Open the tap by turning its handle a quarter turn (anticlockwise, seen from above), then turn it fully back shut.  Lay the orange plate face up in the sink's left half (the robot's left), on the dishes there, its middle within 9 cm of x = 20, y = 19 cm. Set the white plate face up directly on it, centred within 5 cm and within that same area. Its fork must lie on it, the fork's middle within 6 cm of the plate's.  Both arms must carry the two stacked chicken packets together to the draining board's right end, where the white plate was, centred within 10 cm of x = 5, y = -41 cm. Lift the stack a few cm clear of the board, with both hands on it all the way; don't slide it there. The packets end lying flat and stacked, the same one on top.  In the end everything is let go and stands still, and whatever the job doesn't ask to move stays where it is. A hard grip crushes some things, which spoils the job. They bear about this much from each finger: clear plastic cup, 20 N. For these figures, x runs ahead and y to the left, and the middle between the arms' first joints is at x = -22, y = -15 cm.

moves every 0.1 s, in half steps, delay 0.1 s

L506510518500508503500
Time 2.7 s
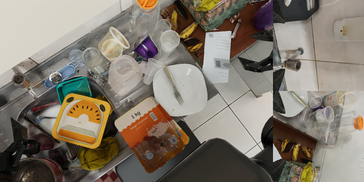C579 R587700329435561545557501582095e621676219 L395665264468527591594499534095e470692173

L514518537502516504500
L522534553499524504488
L524538560499528504488e473492473
L520532549499522504489e470490471
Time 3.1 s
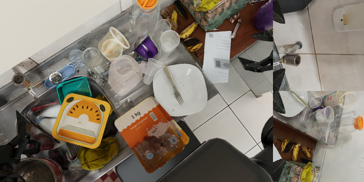C579 R587700329435561545557501582095e621676219 L398668272479524595598502521092e469692172

L517534546499520504486
L524534557499526504490
L520532552499522504493
L511522547499514504485
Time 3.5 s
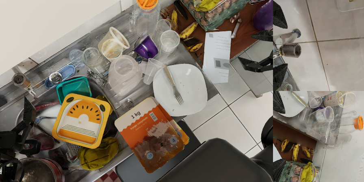C579 R587700329435561545557501582095e621676219 L402675284495524597600507504076e463690169

L510518546499510502488e469490504
L506514543500508500490e469488504
L504514534499506502500
L504508521
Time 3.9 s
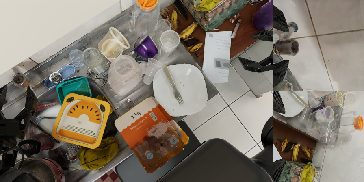C579 R587700329435561545557501582095e621676219 L403678292500524597600507498064e458689171

L502504517502502501491
L499504517502500501491
L499506517500500500492
L502502517e486494502
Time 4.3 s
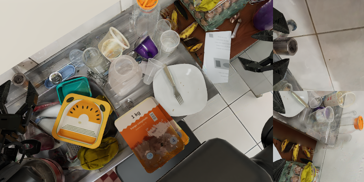C579 R587700329435561545557501582095e621676219 L404679295501524597600508497056e457688172

L499502517e486494499
L500504516
L502504514
L501502508500500500481
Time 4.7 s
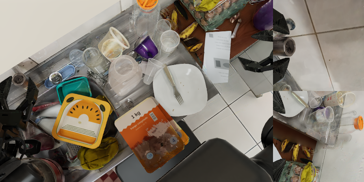C579 R587700329435561545557501582095e621676219 L404680298501524597600508497055e456688173

L499500504500500500481
L499500502500500500485
L500502500500500500494
L499502502
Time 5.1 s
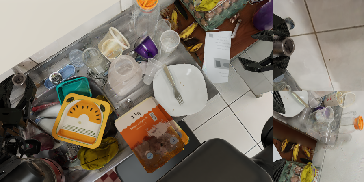C579 R587700329435561545557501582095e621676218 L404680298501524597600508497040e456688173

hold
hold
L499500502500500500506
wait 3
R499504492505496497500 L500502500500492500500
R498510483511490496500 L502502501500486500500
R497516475511490496494 L499502502502474501500
R500520474509490495494e520464459 L499502502502466501500
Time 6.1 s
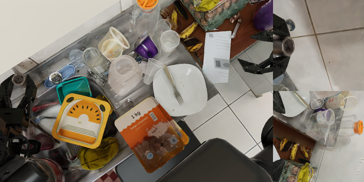C579 R586700328434560545553494585094e621674215 L403680298493524597600508505040e459689173

R497518475509490495492e531454461 L497500500503462500500e548516497
R502522471507490491495 L497500500504462501500e539512495
R500520472509490492495 L498500499503464502500
R500518474509490495500e521462471 L498502499503464502500
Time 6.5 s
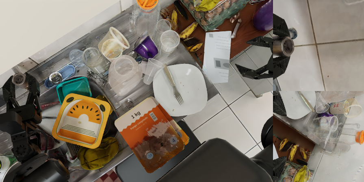C579 R585703323433559545546485588087e624668208 L401680298467521592594509532040e468692174

R499518476511490496495e530452475 L496500499503464502500
R502522471509488492500 L496500499502464501500e529504515
R500522472508488493494 L496500499502462501500e519502515
R499518476509490495495e522462485 L497500498503464502500
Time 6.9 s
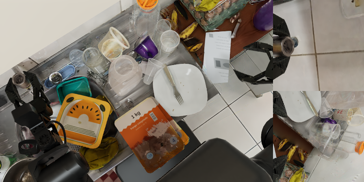C579 R585706319431557545536474589081e627661203 L400679298440519578580510559040e479694180

R499516476511490493494e530452488 L497500498503464502500
R501520470509488492500 L497500498503462502500
R500520472509488495495 L496500499503462502500e493498528
R499518476509490495500e525462497 L496500499503464502500e478496528
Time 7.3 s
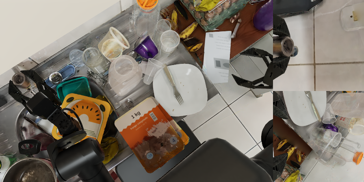C579 R584708315430556544529466589076e630656201 L398679296423516561563509577040e483694185

R499516479511490493495e534452502 L494500498502464501500
R500520472509488492500 L494500498502466501500
R501514480505492497500 L497500500502480501500e473494522
R500510487504494498500e527464508 L497500500500480503500e477492523
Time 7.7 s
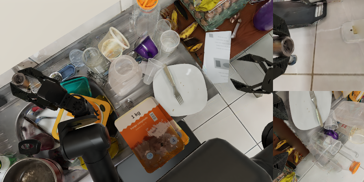C579 R583710311429556544521458588072e634650201 L397679295410514541542508590040e480693192

R498510486508494496500e533456513 L494498498500476503500
R499514479505492494500 L496500499502478501500
R501514480504492495494 L496500499502480501500e476488530
R498510486505494497494e520474513 L496500499502480501500e471488530
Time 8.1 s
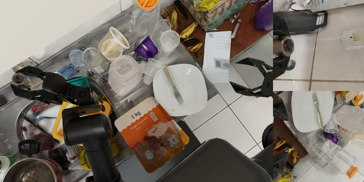C579 R583712308429555543516453587071e637645202 L397679294404513526527507596040e477691197

R499508489505494497495e523468516 L496498499500480503500
R498510483502492497500 L494498501500484503500
R500510487504494498500 L496498499502484501500e480488525
R500508490504496498500e513480510 L496498499502486501500e479488524
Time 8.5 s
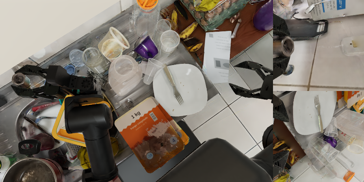C579 R583713306428555543512449585066e640641204 L397679293402512513513506599040e474689203

R501506493504498498500e516476512 L496498499499488502500
R499508489502496497500 L496498499500488500500
R499508489502496497500 L496498499502488501500
R499504492502496497500 L496498499502488501500
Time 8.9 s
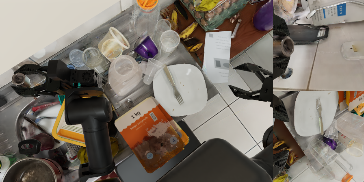C579 R582714305428554543509446584066e642638205 L396679292401511503504506600040e472687207

R501504493504496498494e511484512 L497498498502492501500
R501504493504496498494e513482513 L497498498500494500500
R499508489502496497495 L497498498
R499506492502496497500 L497498498500494500500
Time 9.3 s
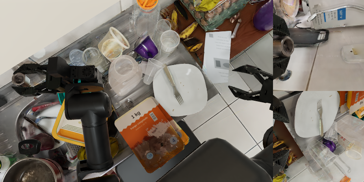C579 R582715303428554542506444582061e643637207 L396679292401511498499505600040e470686209

R499504492503496500500 L498498496502494501500
R501504493503496500500 L497498495500494503500
R501504496e508490509 L497498495
Re508488509 L498498496
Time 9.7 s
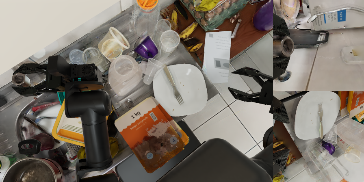C579 R582715302427554542504442581060e643637207 L396679292401511496497505600040e470685210

R500504497 L498498496
L498498496
L498498496
L498498496
L498498496
L498498496
L498498496
R497506490505496497500 L498496493500506500500
R496510482512490494500 L497496490498512499500
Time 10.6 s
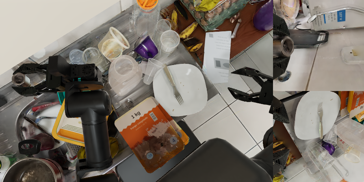C579 R582716301427554541502441581060e644636208 L396679292401511497497505600040e469685209

R496510479514490496494 L496496492497524500500
R499512482512492494494 L497496495497534500500
R498510480512490494492e500498500 L497496495497538500500
R495510481512490494495e503496502 L497496495497536500500
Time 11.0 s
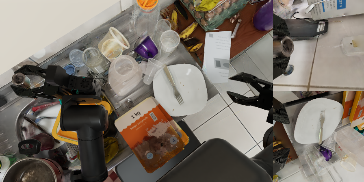C579 R581718297426554541494434575055e643637206 L396679294402512518519507598040e465688199

R496514476511488496494 L497496495497536500500
R496512476511488496500 L495496496496536499500
R498512480512490494495 L495496496496536499500
R496508482512490494500 L495496496497536500500
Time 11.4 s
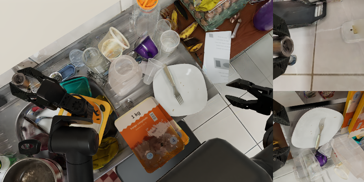C579 R581721293425553539484429568049e643637206 L397679296412515545547508588040e457688184

R498508483514490496494e501496498 L495496496497536500500
R498510483514490496500e503492500 L495496496496536499500
R497514478511490493494 L495496496496536499500
R496512479512490494500 L494496498497536500500e467468438
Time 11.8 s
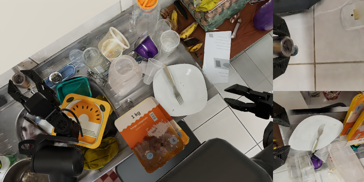C579 R580723289424553538476423560044e642637205 L398680297429517568570509571040e447683170

R495508481511490496495 L496496499497536500500e469466442
R496508482512490494500e503492500 L497498498497536498500
R496508482514490496495e504486501 L496498499497538498500
R493510477511488496500 L496498499497536500500
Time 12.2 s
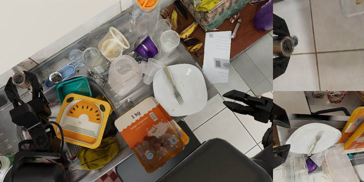C579 R580726285424553538469419550039e641637204 L400680298452520585588509547040e440676159

R496506486505494497500 L492498497499520502500
R496504489507494498500 L492498497497518500500
R496506486508492496500e506488502 L494498498498522499500
R496506486508494496500e508484506 L493498499498522499500e486482492
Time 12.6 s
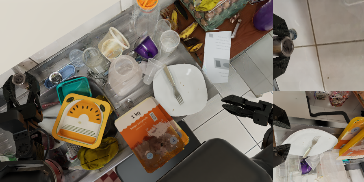C579 R579728282423553536463417542036e642636204 L402680299472522594596509526040e435669154

R494506485508492496493 L493498499498520499500
R493508487507492498493 L493498499497520500500
R493506492507494498495 L493498499497518500500
R494506495507494498500 L493498499500516500500
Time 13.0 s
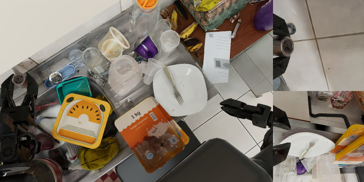C579 R578729279423553535459416537031e642635204 L403680299486523596599508512040e432666153

R494504495507496498500e508488506 L493498499500514500500
R492504497507496498500e508486509 L494498501499512502500
R492504488505494497500 L494498501497512500500
R493504492505494497500 L494498501498512499500
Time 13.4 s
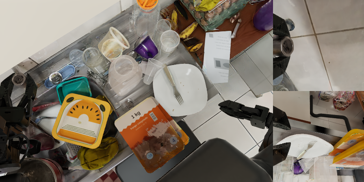C579 R577730278423553535456415531030e643634205 L404680299497524597600508501040e430663154

R494502495504496498500 L494498501500512500500
R494502498504498498500 L494498501500510500500
R494502501506498499494e507494508 L494498501500506500500
R492502504506496499494e508494512 L496498499500504500500
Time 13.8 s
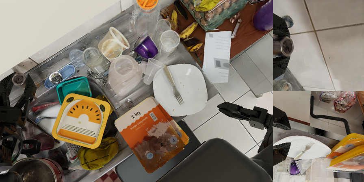C579 R577731278423553535454415527030e643634205 L404680299506525597599507492041e429662155

R491504498504494498495 L496498499
R492504501 L497498500499504502500
R490502503504498498500 L498498499499506502500
R492502504507496498500 L500498500500506500500
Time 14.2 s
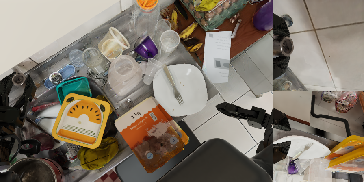C579 R576732278422553534452415523025e644634206 L404680299509525596599507489041e428661156

R492500504e505498507
R495500503e505496507
hold
hold
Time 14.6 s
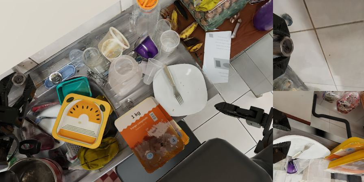C579 R575733278422553534451415520025e644634207 L405680299511525596599507487041e428661156

hold
hold
L497500500500500500520
L497500500500500500520
L500500500500500500517
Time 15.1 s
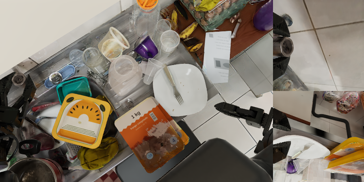C579 R575733278422553534451415520025e644634207 L404680299510525596599507487048e428661156

L504500501500502500507
hold
hold
hold
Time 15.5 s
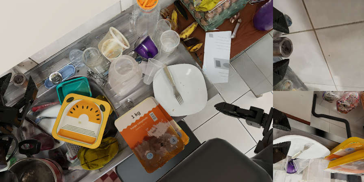C579 R574733278422553534451415520025e644634207 L404680299511525596599508487060e428660155

hold
L498494473500500500507
L494488447500500500507
L508496432499498507507
L525510430499498514500
L539520431499502514500
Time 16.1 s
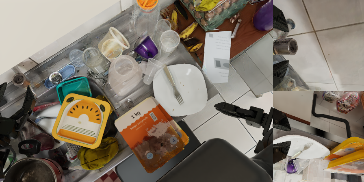C579 R574733278422553534451415520025e644634207 L404677290509525597599512488067e429656146

L543528437498502519500e534484435
L546532442498500522500e543498440
L552530444501498521500
L533520465498498512500
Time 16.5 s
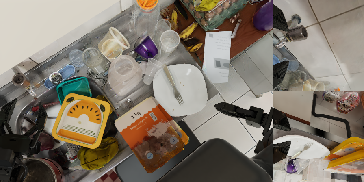C579 R574733278422553534451415520025e644634207 L412681278505526597596527488067e435652134

L536522465498500512493
L539518457501500521493
L551530446501500521494
L533520465500500510500
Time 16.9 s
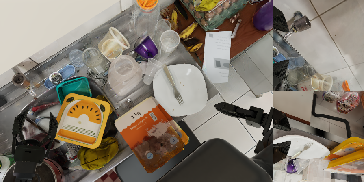C579 R574733278422553534451415520025e644634207 L420685270501526597591540488063e442652126

L533520465500498510495
L539518457501498521495
L551528446499500520500
L532518466500500510500e546500475
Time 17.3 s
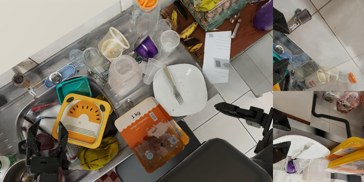C579 R574733278422553534451415520025e644634207 L427689262498525597585551489058e451651119

L530518465500498513495e548500475
L539518457501498521500
L552528447499498520500
L532520466500500510500
